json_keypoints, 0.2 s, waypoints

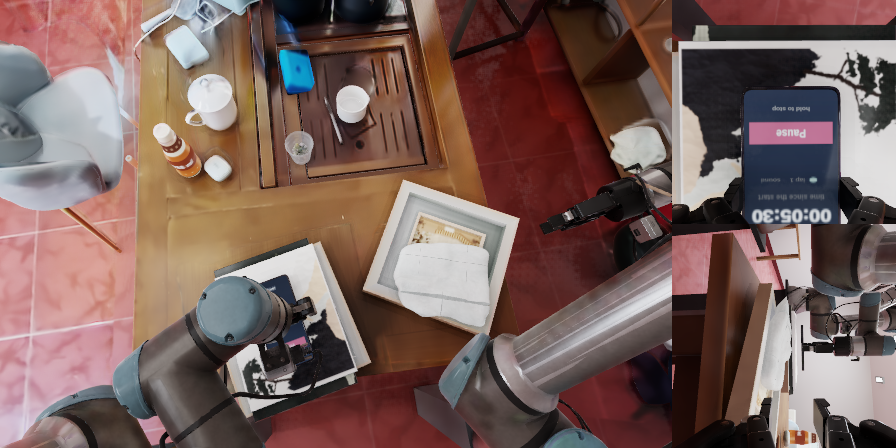R 383 -448 95, -19 97 -14, 0 14 99, 38. L 266 93 86, 2 -4 -100, -22 97 -5, 78. Camera 201 0 851, 30 -4 -95, -13 -99 0
{"right": {"points": [405.8, -565.1, 111.9, 383.1, -452.5, 66.5, 383.0, -444.3, 123.9]}, "left": {"points": [264.2, 98.6, 206.3, 255.6, 141.0, 84.1, 277.0, 45.8, 88.7]}}

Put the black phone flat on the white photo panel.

{"right": {"points": [405.8, -565.0, 111.9, 383.1, -452.4, 66.6, 383.0, -444.3, 124.0]}, "left": {"points": [264.0, 98.7, 204.1, 259.6, 121.7, 82.9, 272.3, 65.2, 85.5]}}
